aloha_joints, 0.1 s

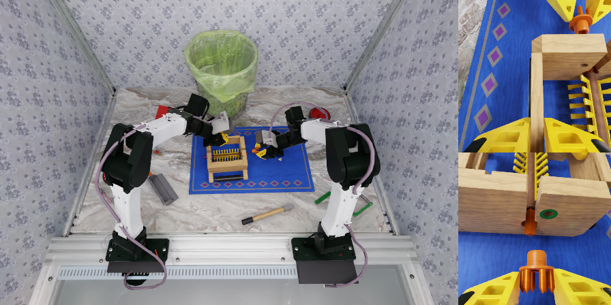R joints 9 115 68 -29 -51 -84, 361 -116 55, 2 79 -61, 98 10 16, 24. L joints -24 118 83 -25 37 52, 398 17 82, 11 -70 -71, -99 -9 -6, 8. Camera -112 -2 853, 50 0 -87, 0 -100 -1
[-0.427, 2.064, 1.444, -0.443, 0.645, 0.911, 0.09, 0.155, 2.009, 1.190, -0.511, -0.891, -1.470, 0.26]

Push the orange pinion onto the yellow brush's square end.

[-0.412, 2.094, 1.431, -0.472, 0.693, 0.929, 0.00, 0.178, 2.107, 1.317, -0.776, -0.916, -1.419, 0.00]
